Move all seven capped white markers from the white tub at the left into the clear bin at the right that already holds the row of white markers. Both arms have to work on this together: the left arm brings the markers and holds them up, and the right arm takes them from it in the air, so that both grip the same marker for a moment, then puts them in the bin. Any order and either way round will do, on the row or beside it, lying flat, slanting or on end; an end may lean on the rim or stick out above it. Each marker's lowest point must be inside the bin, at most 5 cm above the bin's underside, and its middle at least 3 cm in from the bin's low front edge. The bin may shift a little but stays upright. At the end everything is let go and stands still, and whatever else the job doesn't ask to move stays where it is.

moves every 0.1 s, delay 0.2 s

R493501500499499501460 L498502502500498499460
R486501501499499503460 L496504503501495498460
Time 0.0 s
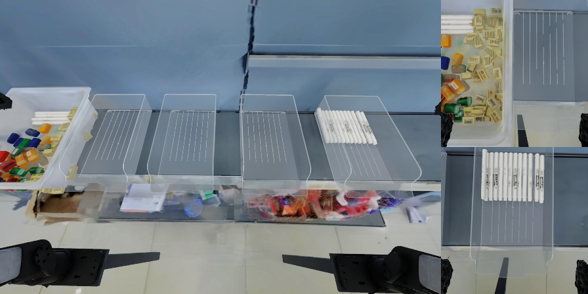C561 R610565307502589545600498499094 L385565310500588548600500499094

R472503502498498506460 L493508507501490496460
R461504502496498509481 L490512510502486494466
R447506502495498513490 L485514515504480493475
R437508502493498516500 L482516518505476491492
R428508501492498518500 L479517522507472490500
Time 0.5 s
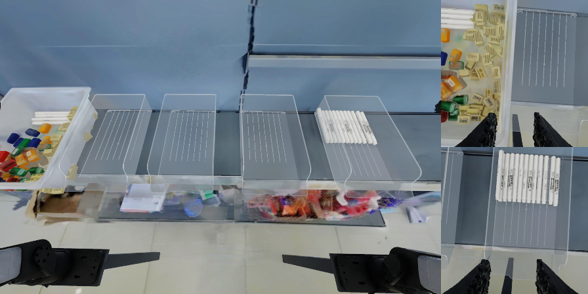C561 R600566308496589545600502505037 L384569311500588547600497507026

R424508501491498520500 L476517524508469489500
R422508503491499520500 L475518526508468489500
R422506506492500521500 L474519527508467489500
R421504509493500521500 L473521529508467489500
R420502510494500522500 L472524529507467489500
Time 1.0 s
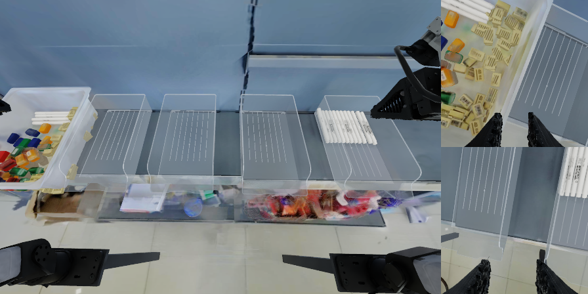C561 R572570308477591533597520513037 L377578317495587550591484538022

R418502511494499522500 L471524530508466489500
R417501512495498522500 L471525530508466489500
R416501512495498522500 L470526530508466489500
R415500512495498522500 L469527530508466490500
R414498512495498523500 L468530531508466490500
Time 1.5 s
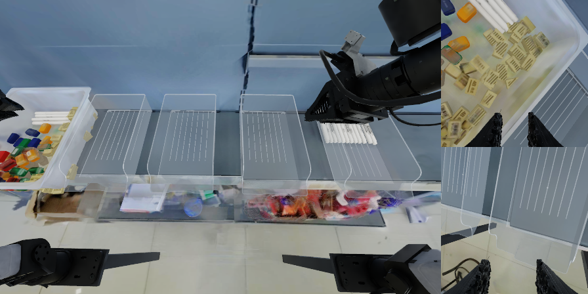C561 R539576310455587521589542516037 L368590327487586550563469571022

R413497512496497523500 L468533531508466490500
R412495513496497523500 L466537533508465490500
R411494513497496523500 L465541535507465490500
R414495513497496522500 L465544535507468491500
R419496511498497521500 L466544535507472492500
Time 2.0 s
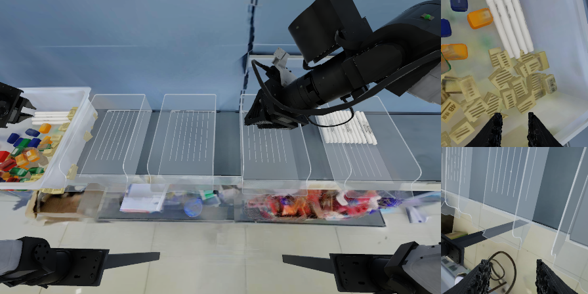C561 R512582312440579512580558515037 L359603336481586547531460586022

R430496510498497518500 L470534532507478496500
R439496508499498516500 L473526530508484498500
R454493508500499513500 L478512526508489501500
R465492506501499511500 L481503524507493502500
R476489505501499509500 L484496518506495503500
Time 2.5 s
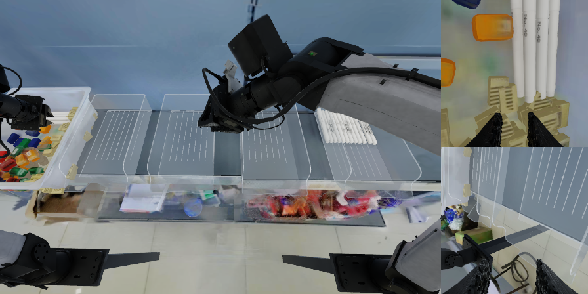C561 R487589314429570506570570514037 L352624345478588541502458591022

R482486505502499508500 L487493514505496503500
R486486503502499506500 L489494509503497503500
R487487502501499506500 L490495507502497502500
R488489502501498505500 L491495506502498502500
R488490502501498505500 L491496506502498502500
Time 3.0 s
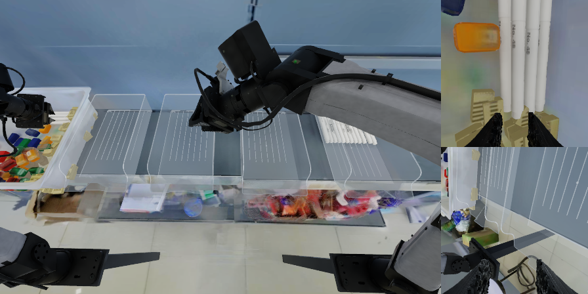C561 R483589315426568506568572514037 L350625349476587544499454589022

R490492501501498504500 L492497504502498502500
R494495500500499503500 L495499503
R497498499 L498499502
hold
hold
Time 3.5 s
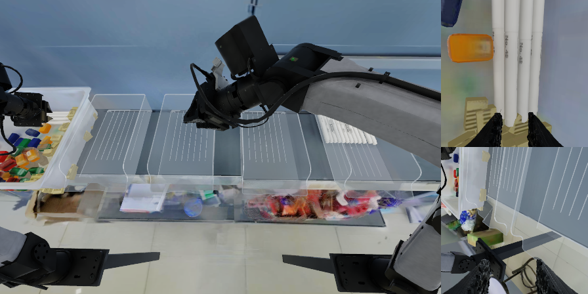C561 R480586315423564506564575516037 L347624350474585545498453588022

hold
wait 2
L498506500
L496513501499501500500
L494518502
L494520503
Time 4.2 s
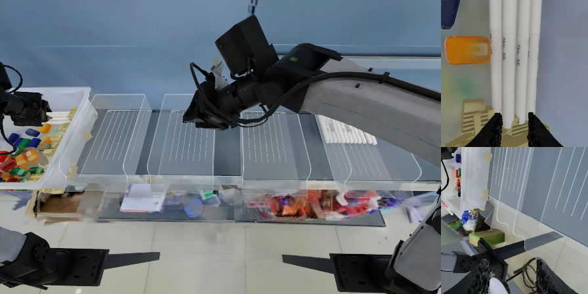C561 R479586315423564506564575515037 L347625351473585546498452588022

L497513502
L499505502
hold
hold
hold
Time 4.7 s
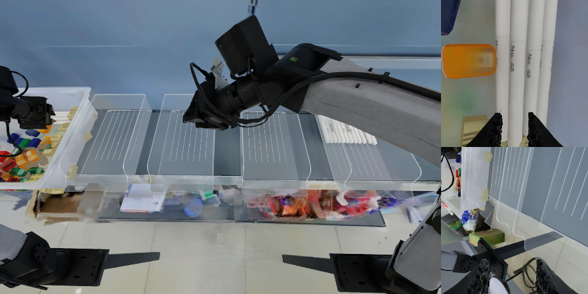C561 R479586315423564506564575515037 L345630352473585545497453588022

hold
L500503501
L499506504
L498508505
L498509505
L498508504
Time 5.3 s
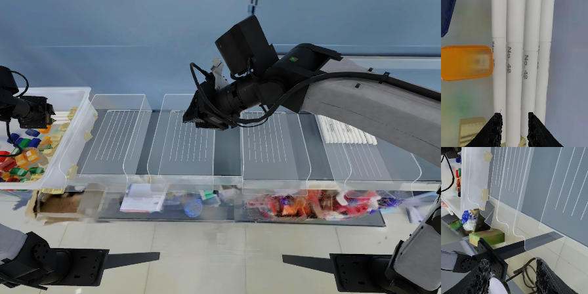C561 R479586315423564506564575515037 L345630352473585545498453588022

L498506505
L498505505
L498505505
L498505504
L498504504
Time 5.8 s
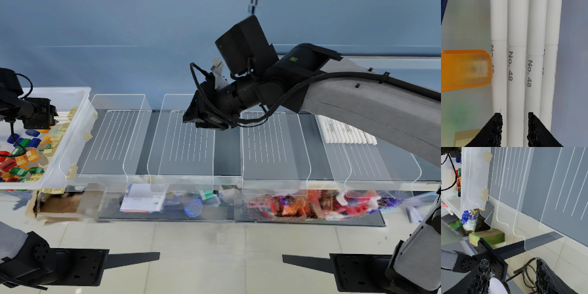C561 R479586315423564506564575515037 L344634354473586544498453589022

L499503503
L500502502
L501503501
L501503501
L501503501
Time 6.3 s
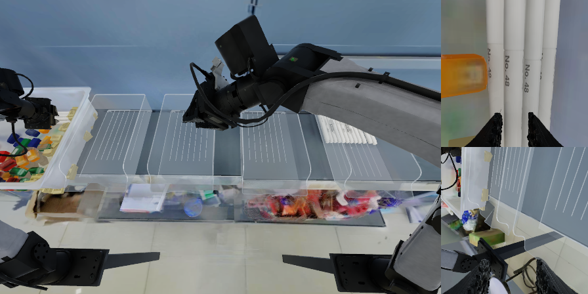C561 R479586315423564506564575515037 L343634354473585545498453588022

L501503500
L501503499
L502503499
L502503499
L502503499
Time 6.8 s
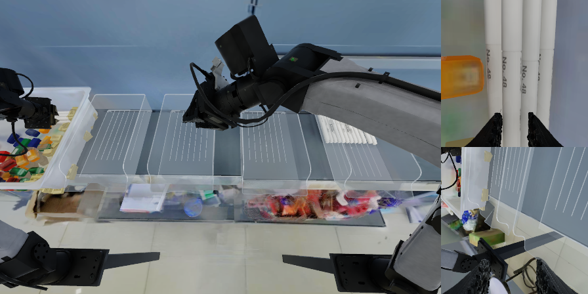C561 R479586315423564506564575515037 L343634355473585545499453588022

L501503499
L501502499
L501503498
L501502498
L501502498
L501503498
L501502498
L501502498
L501502498
L501502498
L501502498
L501502498
L501502498
L501502498
L500502498
L501503498500501499495
L501504498500501499495
L501504498
L501504498
L501504498499500500490
L501504498499500500490
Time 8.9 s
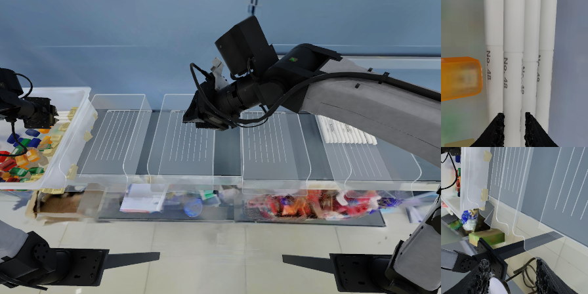C561 R479586315423564506564575515037 L343634355474585546499452588018

L502504499499500500495
L502503499
L502503499
L502503499
L501497499500500500504
L500491499
L498476497
L498461496
L504439490500501500500
L508417486
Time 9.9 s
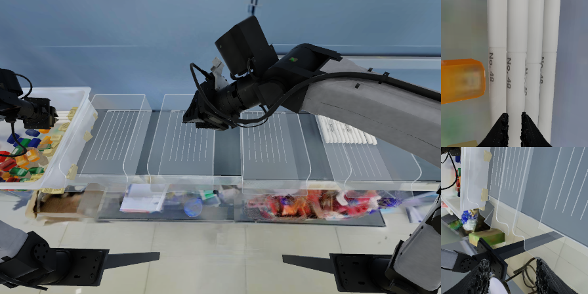C561 R479586315423564506564575515037 L343634354474585545499453588012

L520403475505504501500
L529394470509506502500
L541402461510509502500
L553422453508511500500
L567447454506516498500
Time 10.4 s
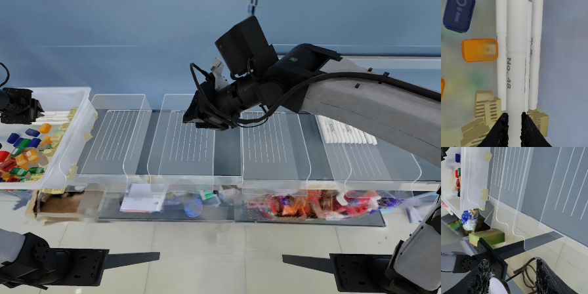C561 R479586315423564506564575515037 L349611345476586546501453588012

L573459459506519497500
L577465465508522496500
L579466470510523496500
L579467473511524496500
L579469475512524495500
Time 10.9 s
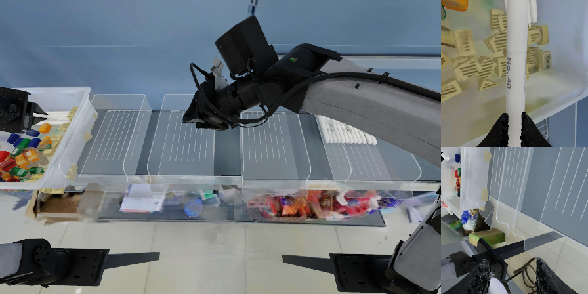C561 R479586315423564506564575515037 L377601329493585552520451585012

L579471476512524495500
L578473476512524494500
L579473478512523493500
L578474480513522492500
L577473483514521491500
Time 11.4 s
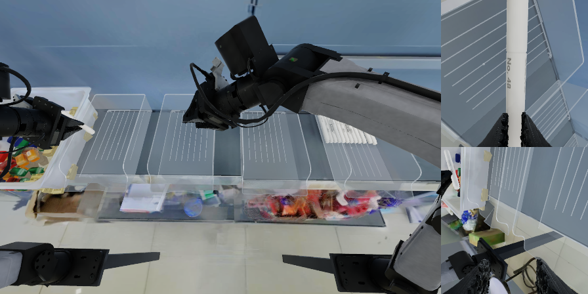C561 R479586315423564506564575515037 L407599320514583555544445571012

L577471486516521490500
L578468489517520488500
L579467491517520487500
L578467493516519486500
L577471496515519487500
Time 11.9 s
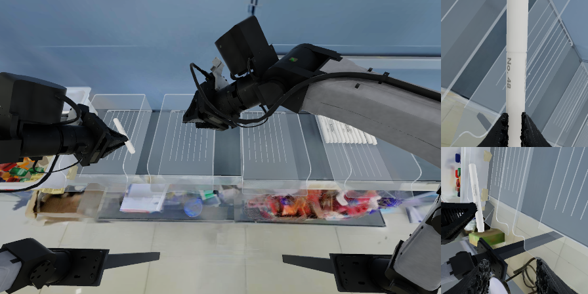C561 R479586315423564506564575515037 L439600310538579549563440549012

L569472498513517487500
L563469499513515487500
L550463503513512486500
L543458505513510486500
L530454509513506486500
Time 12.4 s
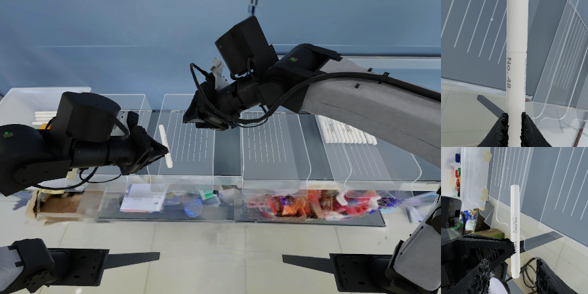C561 R479586315423564506564575515037 L466604303554575539570435528012

L522453510512503487500
L517454509511502488500
L515455509511502489500
L514456508510502489500
L514456508510502489500
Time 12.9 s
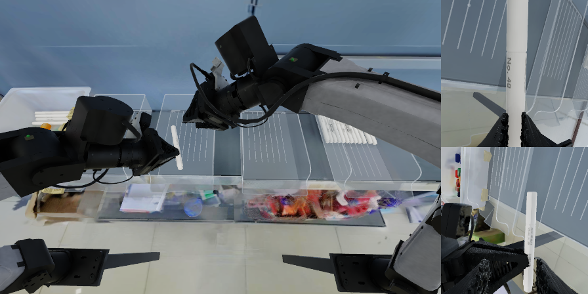C561 R479586315423564506564575515037 L470604303557572538569432524012

L512461507509501490500
L507471503507501493500
L502482500504500496500
L500490500
L499496500
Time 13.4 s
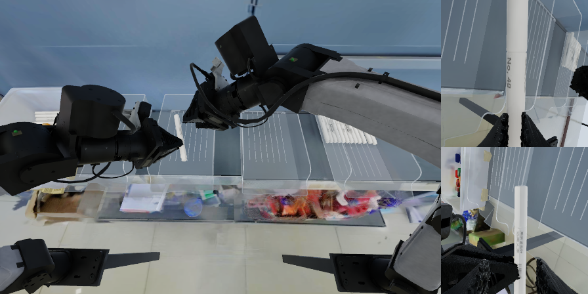C561 R479586315423564506564575515037 L474595306563565543564425518012

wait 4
R492506501501500500500
R484512502
R477517502502499500500
R472518504
R474510507504500503500
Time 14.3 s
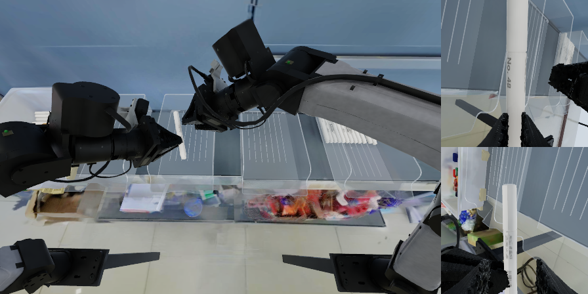C561 R478589315424565505565574515037 L474593306564563544563424517012

R475499510505500505500
R481495510505501504500 L503497501
R486493508504501504500 L503497501
R491489507503501504500 L502498501
R493488507503500504500 L502498501
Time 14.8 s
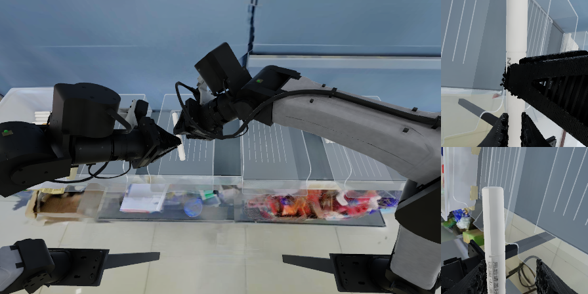C561 R471597314425567504566573516037 L473594305563564543564425518012

R493488507503500504500
R493488506503500504500
R495490506503500503500
R496493504502500502500
R498496503
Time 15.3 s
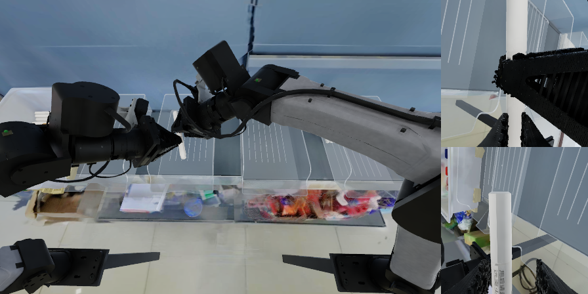C561 R470596315424565505565574516037 L474593306564563544563424517012

R499499502
hold
hold
hold
hold
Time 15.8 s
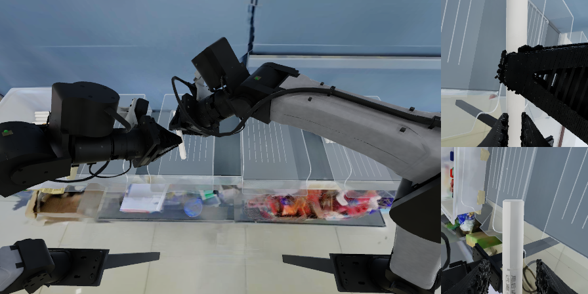C561 R469594316424564505564575517037 L474593306564563544563424517012

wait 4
R500500499500500500471
R500501500500500500471
R500500500500500500486
R500500500500500500495
R500500500500500500495
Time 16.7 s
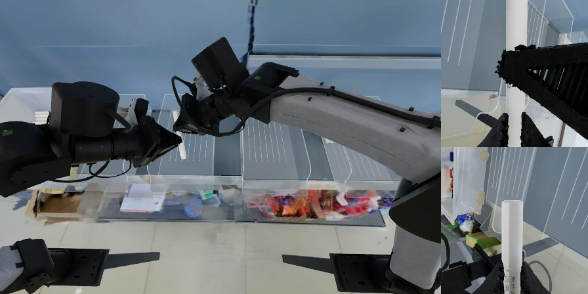C561 R469594316424564506564575517013 L474593306564563544563424517012

R500500500500500500495
hold
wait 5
L500501499500500500514
L500501499500500500510
L500501499500500500506
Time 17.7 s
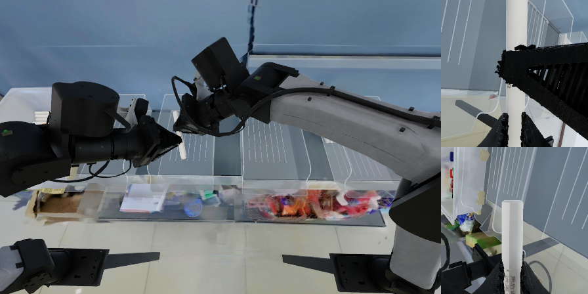C561 R469594316424564506564575517013 L474593306564563544563424517015

hold
hold
hold
R507501500501501499490 L493498498
R514501500501501498490 L487494496500499501500
R528502499501502495490 L470491497498494502500
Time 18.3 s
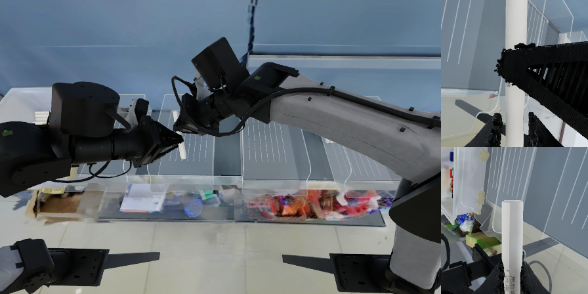C561 R469594316424564506564575517013 L474593306564563544563424517022

R541500497501502492490 L455490497497491503500
R560491499503503490490 L435494504495484505500
R574482499505503488490 L423500507493479506500
R585483496504503485490 L416509508490476508500
R589489493503503483490 L413515509488474509500
